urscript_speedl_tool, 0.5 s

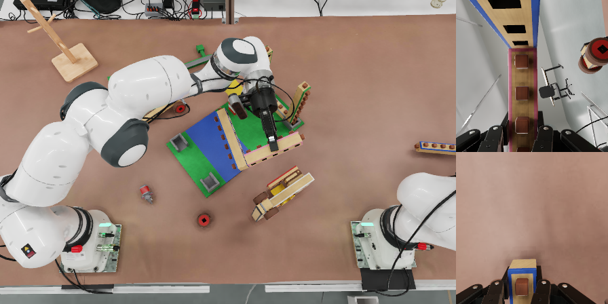R 902 994 377, -1 100 -1, -11 -1 -99, 32. L 121 700 274, 17 5 -98, 27 96 9, 32. Camera 1036, -1 94 35, 100 1 0

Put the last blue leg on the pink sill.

speedl(in_tool([-0.043, 0.002, -0.084, -0.01, -0.06, 0.17]), a=5) # right
rq_move(255) # right
speedl(in_tool([0.000, 0.000, 0.000, 0.00, 0.00, 0.00]), a=5) # left
rq_move(255) # left
